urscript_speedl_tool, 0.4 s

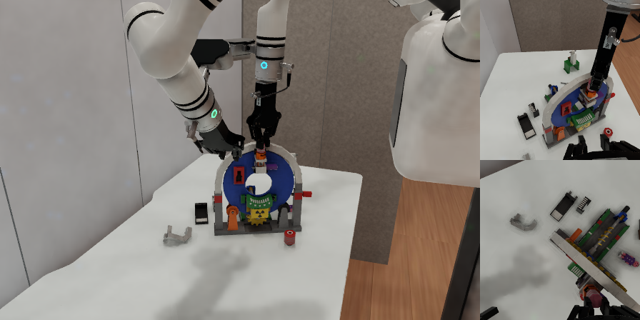R 51 269 785, -3 100 3, 70 0 72, 16. L -22 258 684, 25 71 66, 94 -1 -35, 25. Camera 515, 0 37 93, 100 0 0

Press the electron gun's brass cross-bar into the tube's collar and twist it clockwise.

speedl(in_tool([0.002, -0.005, 0.000, -0.04, -0.01, 0.70]), a=5) # right
rq_move(255) # right
speedl(in_tool([0.000, 0.000, 0.000, 0.00, 0.00, 0.00]), a=5) # left
rq_move(157) # left
